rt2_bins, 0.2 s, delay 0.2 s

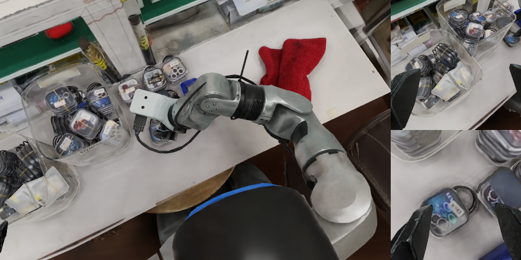R 273 52 49, 27 40 -88, 82 -57 -1, 59. L 166 349 254, 69 -41 -59, -50 -87 2, 82. Camera 101 30 719, 18 -7 -98, -34 -94 0

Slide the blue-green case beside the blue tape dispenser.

0 123 129 128 129 129 157 73 128 128 128 128 128 128 0
